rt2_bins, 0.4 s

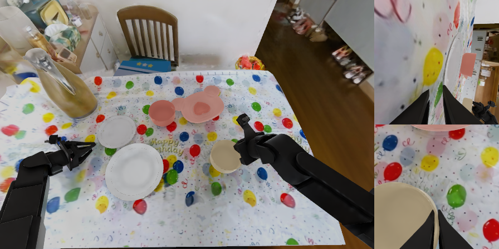R 441 -148 74, 39 30 -87, 49 -87 -8, 4. L 466 384 16, 63 -62 -47, 32 -34 88, 17. Base. Camera 219 23 605, 51 0 -86, 1 -100 0

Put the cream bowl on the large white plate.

0 130 124 132 128 126 128 255 128 128 128 128 128 128 207 128 128 128
